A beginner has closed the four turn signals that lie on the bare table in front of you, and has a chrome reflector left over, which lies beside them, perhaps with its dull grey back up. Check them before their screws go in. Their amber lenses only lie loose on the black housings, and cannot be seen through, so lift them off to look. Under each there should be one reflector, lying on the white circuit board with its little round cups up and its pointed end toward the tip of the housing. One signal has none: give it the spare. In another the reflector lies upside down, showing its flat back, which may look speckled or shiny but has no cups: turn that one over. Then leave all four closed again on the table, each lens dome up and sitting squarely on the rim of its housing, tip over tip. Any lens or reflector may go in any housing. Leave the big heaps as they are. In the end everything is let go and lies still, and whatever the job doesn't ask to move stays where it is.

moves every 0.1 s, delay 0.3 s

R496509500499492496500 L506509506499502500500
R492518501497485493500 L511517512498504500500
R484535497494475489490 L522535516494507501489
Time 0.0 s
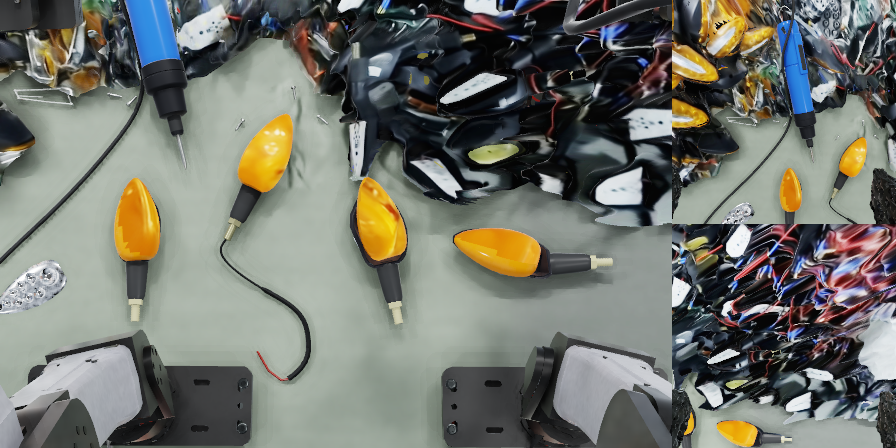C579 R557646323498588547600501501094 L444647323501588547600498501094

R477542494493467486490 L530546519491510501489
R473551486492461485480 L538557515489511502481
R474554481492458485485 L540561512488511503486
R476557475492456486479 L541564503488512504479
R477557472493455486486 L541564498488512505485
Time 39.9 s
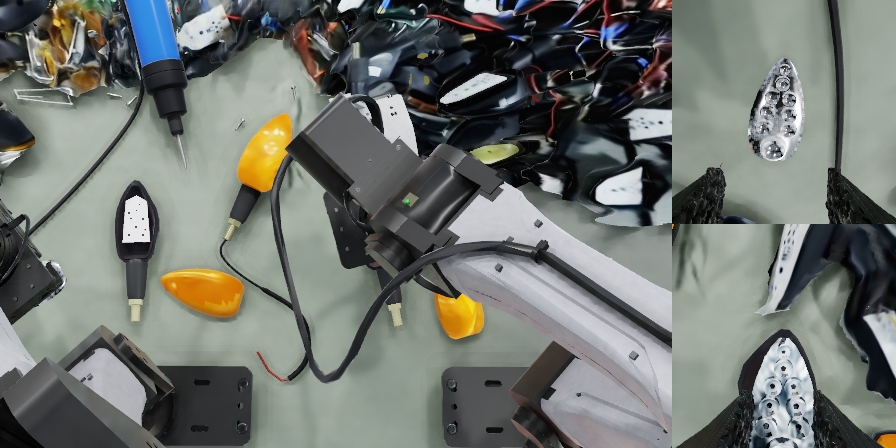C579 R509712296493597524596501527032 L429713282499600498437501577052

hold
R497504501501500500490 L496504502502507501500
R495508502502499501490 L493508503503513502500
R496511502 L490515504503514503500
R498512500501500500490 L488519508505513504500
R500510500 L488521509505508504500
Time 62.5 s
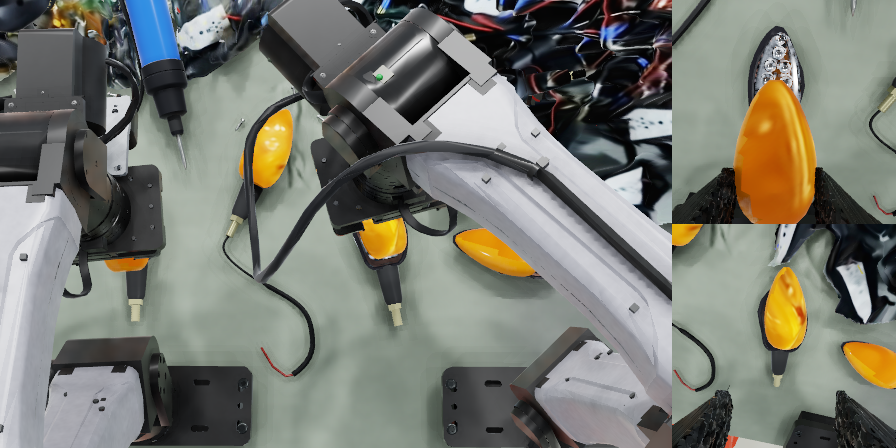C579 R509689293501600498597500526053 L452702289499600503600501508040

L499499498
hold
hold
hold
hold
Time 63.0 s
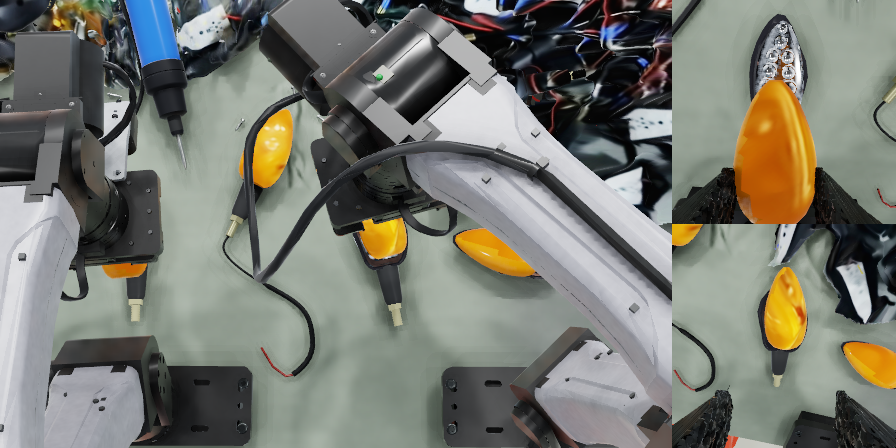C579 R509689293501600498597500526053 L452702288499600501600501508040

hold
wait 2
L500507515503503500500
L500514529505506500500
L500525532504507500500
L499533530503506500500
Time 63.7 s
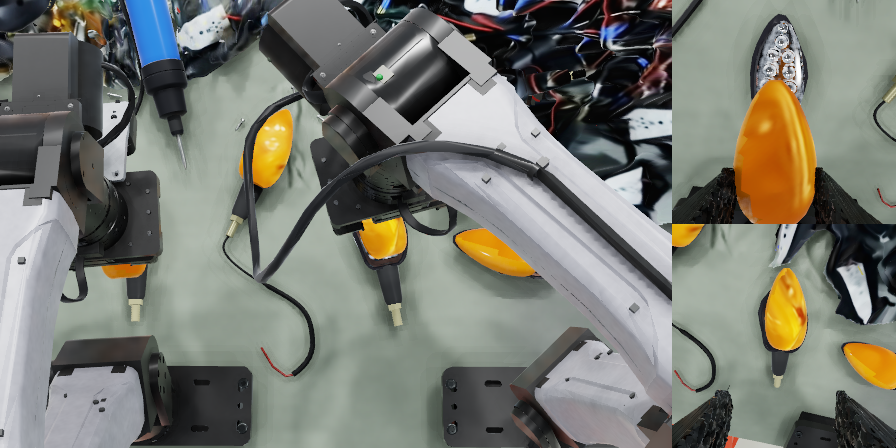C579 R509689293501600499597500526053 L452702288499600501600501508040

L500532518502504500500
L500527506501502500500
L500522502
L500520501
L500519500
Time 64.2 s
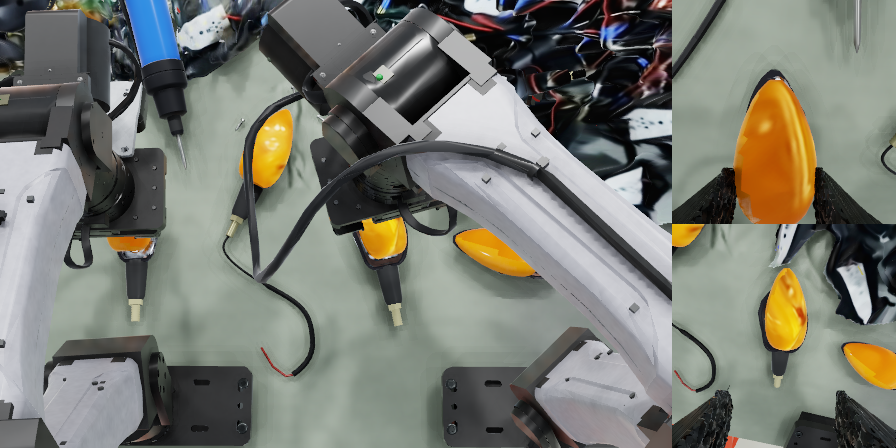C579 R509689293501600499597500526053 L452709295499600502600501502039

L500518499
L500517498498500500500
L500516498
L500515497
L500514496
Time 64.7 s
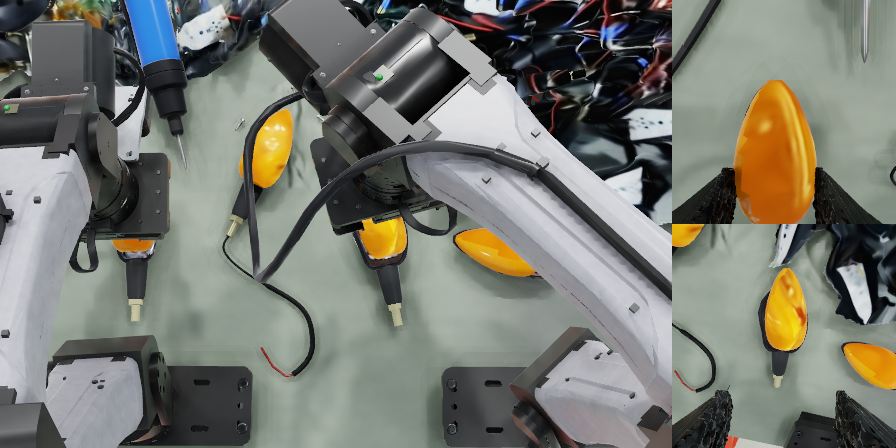C579 R509689293500600499597500526053 L452712295499600503600501501039

L499513496498499500500
L499512496498497500500
L499511496498495500500
L499511496498494500500
L499511496498495500500
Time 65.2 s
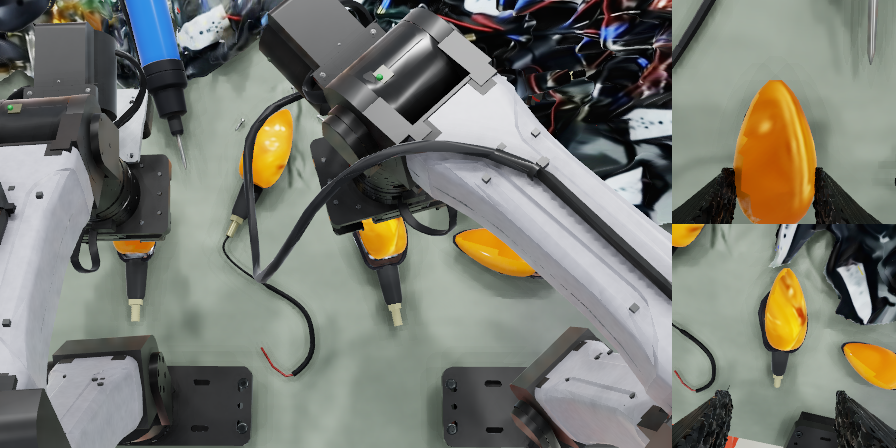C579 R509689293500600499597500526053 L452714295499600502600501502039

L499511496498495500500
L500511496498496500500
L500511496498497500500
L500511496498497500500
L500509497
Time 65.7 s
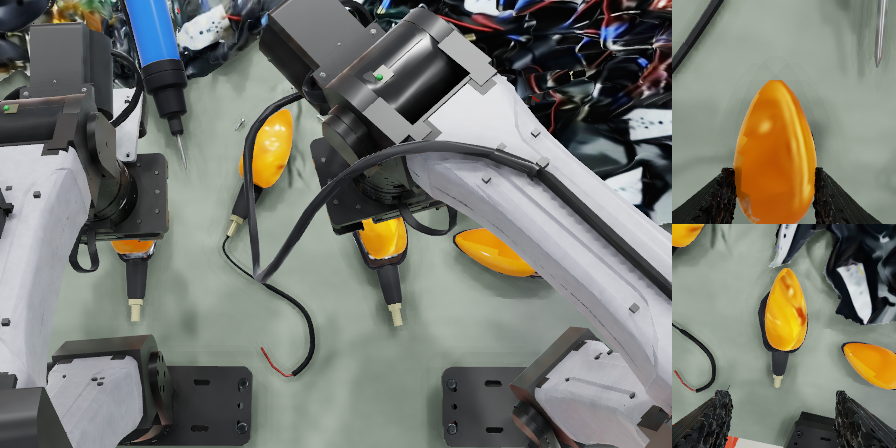C579 R509689293500600499597500526053 L451714295499600503600501504039

L500505499
L500502501
hold
hold
hold
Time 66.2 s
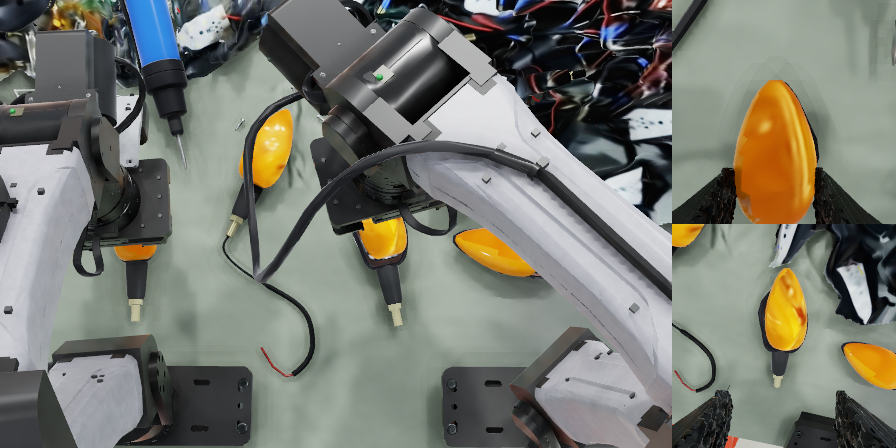C579 R509689293500600499597500526053 L451716294500600501600500507039

hold
L501501499
hold
L501501499
L501501499500501500500
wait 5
